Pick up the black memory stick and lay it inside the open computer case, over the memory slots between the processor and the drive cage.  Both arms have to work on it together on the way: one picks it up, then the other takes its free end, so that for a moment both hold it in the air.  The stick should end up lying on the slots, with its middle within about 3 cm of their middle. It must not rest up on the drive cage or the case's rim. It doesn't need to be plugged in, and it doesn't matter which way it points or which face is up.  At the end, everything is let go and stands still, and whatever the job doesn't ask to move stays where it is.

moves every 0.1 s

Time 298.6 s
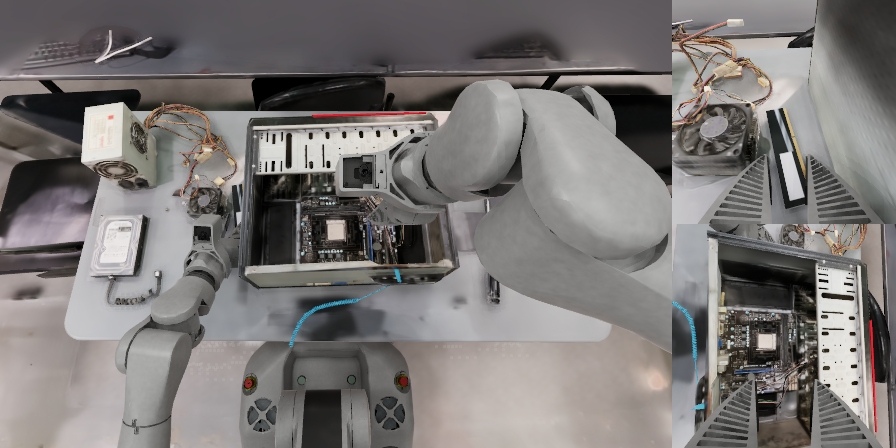C571 R515631307482594529499470595058e584561222 L439699322501567575600501498039e420640179 E500530

L500501499500494499460
L502501499500499499461
L500501500499500500472
L500501500499500500472
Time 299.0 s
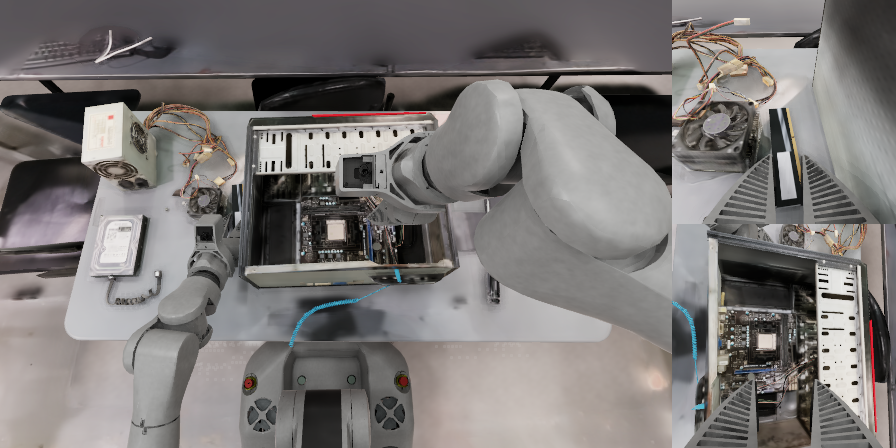C571 R515631307482594529499470595058e584561222 L439699322499567575600500501028e423641179 E500530

L500501499500500500472
hold
hold
hold
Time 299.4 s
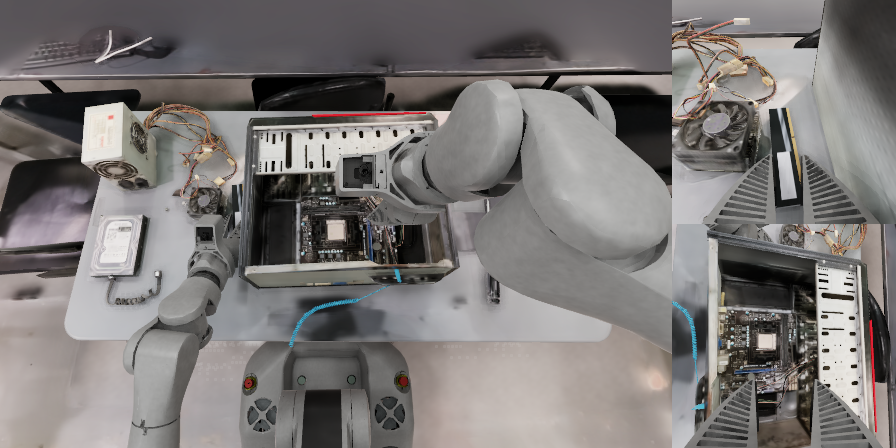C571 R515631307482594529499470595058e584561222 L439699322499567575600500501028e423641179 E500530

hold
L499486499
L498471498499501500490
L498471501
L499469500501504499490
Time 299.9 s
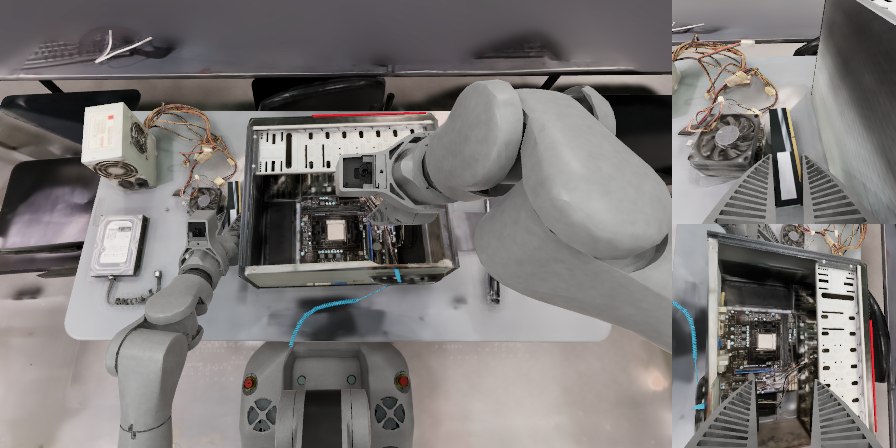C571 R515631307482594529499470595058e584561222 L438692321499568574600501500028e423640180 E500530

L500464498501506499490
Re500491499 L496460498501507500490
Re500490499 L498474500501505500490
R499496503 L496474500501504501490
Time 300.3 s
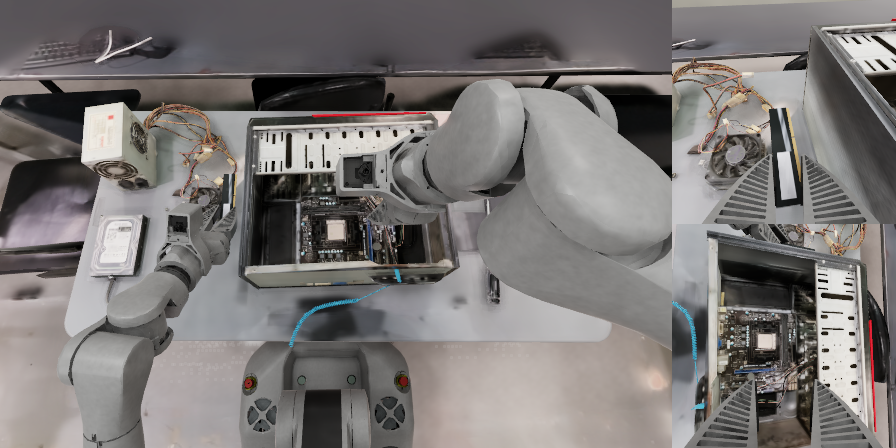C571 R515631307482594529499470595058e584559222 L438679319506567574600500491028e415637182 E500530

L500467498500506500490
L499459499501508500490
L492472501501504501490
L489471500501505502490e460471507
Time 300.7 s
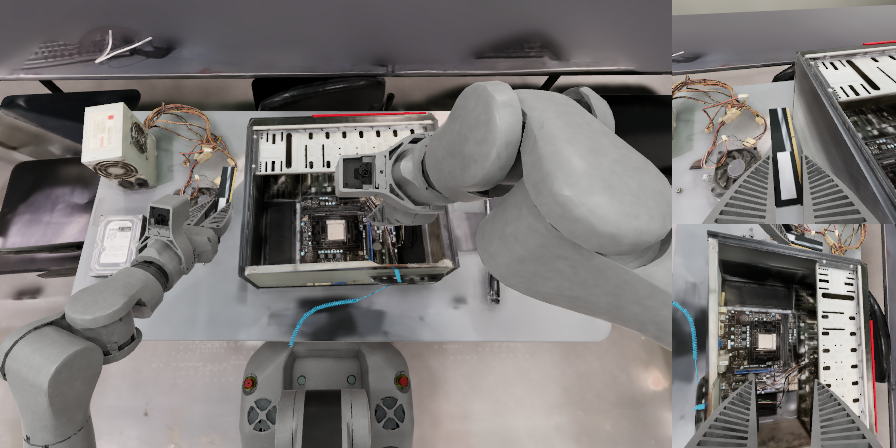C571 R515631307482594529499470595058e584559222 L440668318514567572598498482028e403629185 E500530

Re500492499 L495465498501507501490
Re500492499 L489460500502507502490
R499496503 L493472501501505502490
L500474499502509502490e471465504
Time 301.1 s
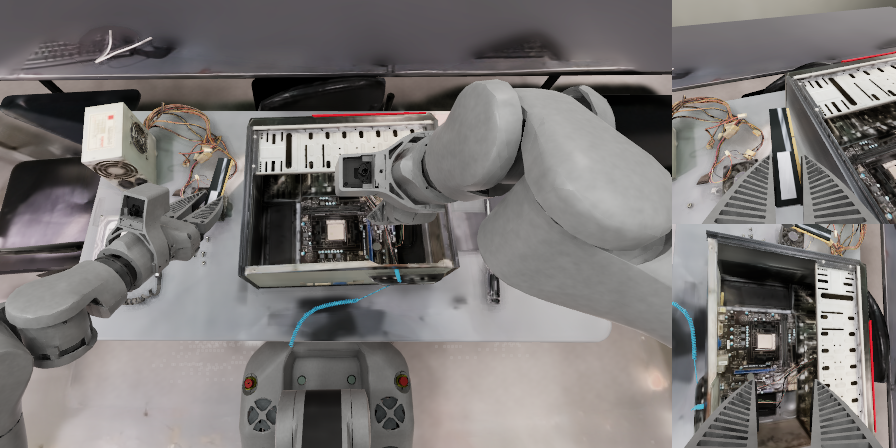C571 R515631307483594529499470595058e584557222 L440656316522567571596499471028e389617187 E500530

L510469496503515502490
L500474501503510502490
L505480501503511502490e477461500
L516484498504516503490e476454500
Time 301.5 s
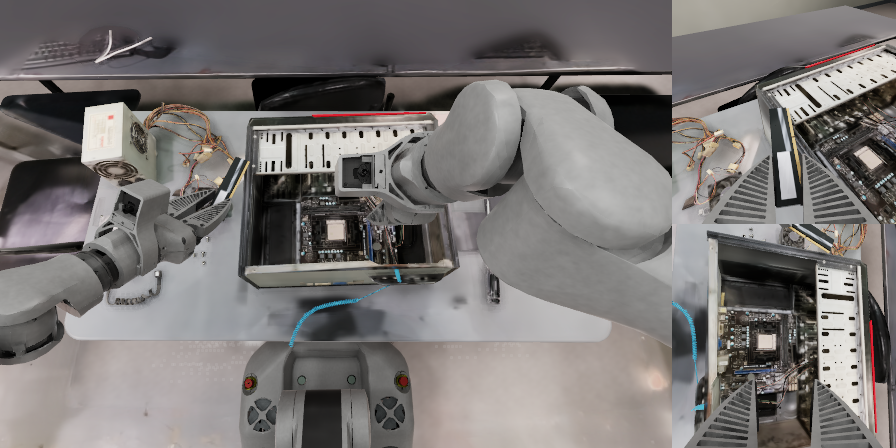C571 R515631307482594529499470595058e584557222 L446650314534567566588502452028e380602188 E500530

R495503499 L513480501505517503490
R490505498 L515482501506517503490
R488507497499499500500 L518486501506517503490
R487508497 L521491500505518503490
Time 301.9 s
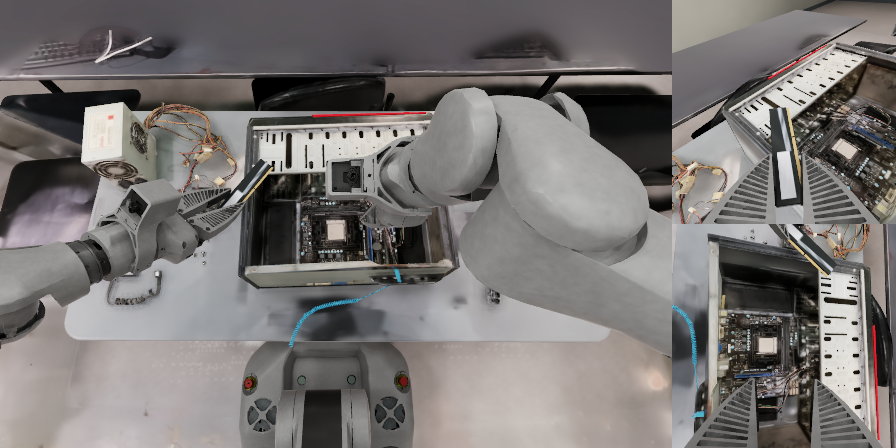C571 R512633306483594529498470595058e582557223 L454647312548565559572509431028e375590189 E500530

R486507498 L522490500505519502490
R486507497 L523489500505519502490
R487507497499499500500 L523490500505518502490
R486507497 L525490500505518502490
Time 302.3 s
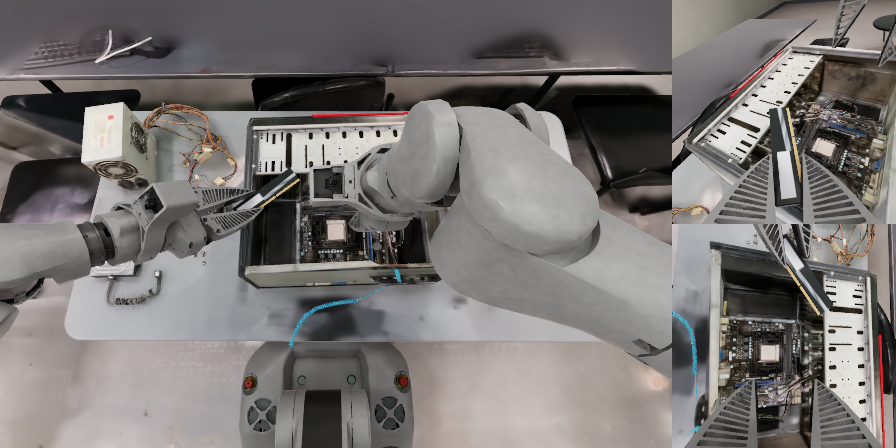C571 R507636305482594528497471596058e579559224 L463646310560565547550515415028e377585194 E500530

R491504498 L527491499505519502490
R496502499 L528490499505519502490
L528490499505519501490
L528491498505519501490
